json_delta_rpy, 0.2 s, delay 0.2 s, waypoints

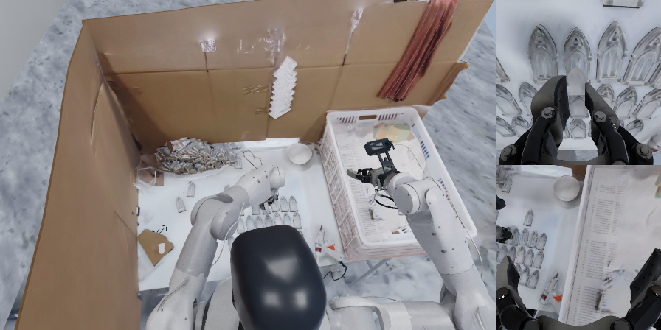R 455 -344 384, 77 21 -60, 26 -97 -2, 126. L 487 -31 47, 7 1 -100, 15 -99 0, 16. Camera -90 34 1214, 56 1 -83, 0 -100 -1

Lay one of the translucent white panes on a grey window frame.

{"left": {"position": {"x": 3.7, "y": 0.8, "z": -7.5}, "rotation": {"roll": -0.2, "pitch": 0.1, "yaw": 0.2}, "grip": 0.00}}
